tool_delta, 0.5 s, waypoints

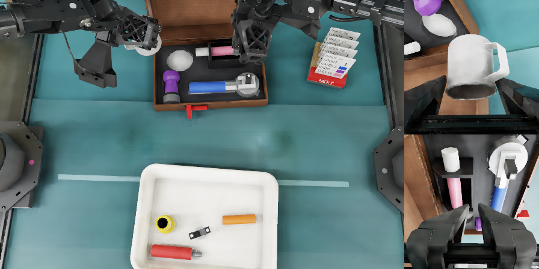R 62 681 410, -25 97 -1, 4 0 -100, 11. L -147 661 438, 27 88 39, -91 11 40, 60. Camera 792, -2 95 30, 100 2 0

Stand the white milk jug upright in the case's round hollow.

R500500500500500500499 L483441517518500506458
